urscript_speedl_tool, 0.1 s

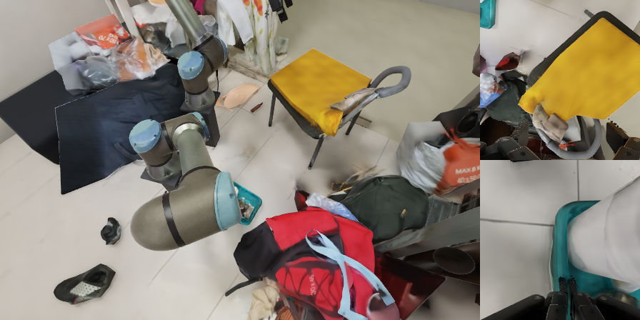R -128 1073 348, 2 93 36, 58 -30 76, 4. L 139 383 797, 46 88 -13, 30 -1 95, 88. Camera 1157, -4 86 52, 100 5 0

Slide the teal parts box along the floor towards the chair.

speedl(in_tool([0.004, 0.011, -0.005, 0.00, 0.00, 0.00]), a=5) # right
rq_move(254) # right
speedl(in_tool([0.000, 0.000, 0.000, 0.00, 0.00, 0.00]), a=5) # left
rq_move(0) # left
